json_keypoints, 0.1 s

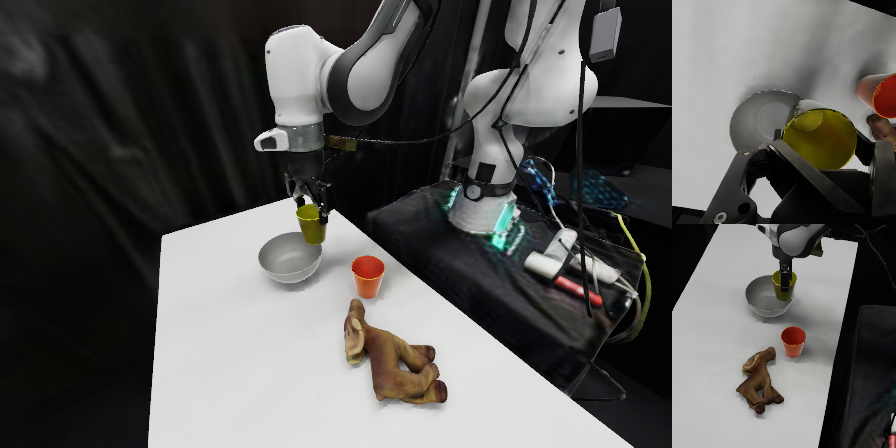R 485 -136 173, 1 1 -100, -26 96 0, 77. Camera 658 283 456, -41 -72 -57, -85 52 -5
{"arm": {"points": [483.5, -136.7, 292.9, 497.4, -182.8, 172.7, 471.8, -88.8, 173.1]}}

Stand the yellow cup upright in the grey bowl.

{"arm": {"points": [530.2, -161.3, 268.5, 537.2, -188.8, 148.5, 522.3, -133.2, 148.6]}}
